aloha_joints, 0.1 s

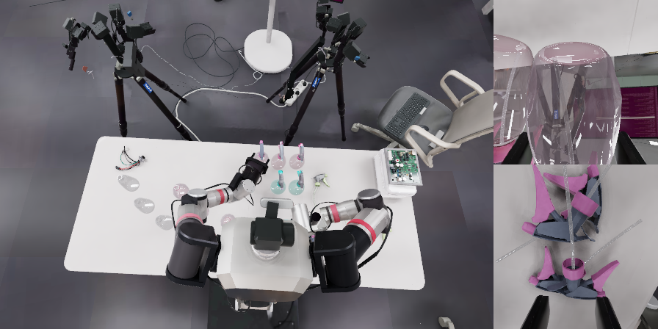R joints -59 -58 97 -132 138 -76 -97, 93 -185 116, -13 -11 -99, -94 -30 16, 39. L joints -53 21 -74 -62 130 -37 -22, 471 1 110, 84 -35 -42, 39 92 1, 70. Camera -6 52 1386, 32 2 -95, 5 -100 0
[-0.933, 0.365, -1.298, -1.084, 2.264, -0.646, -0.382, 0.79, -1.036, -1.010, 1.691, -2.309, 2.416, -1.328, -1.691, 0.44]

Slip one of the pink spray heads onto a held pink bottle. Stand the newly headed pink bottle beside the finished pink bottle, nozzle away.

[-0.930, 0.332, -1.301, -1.014, 2.204, -0.627, -0.448, 0.33, -1.036, -1.010, 1.691, -2.309, 2.416, -1.328, -1.691, 0.43]
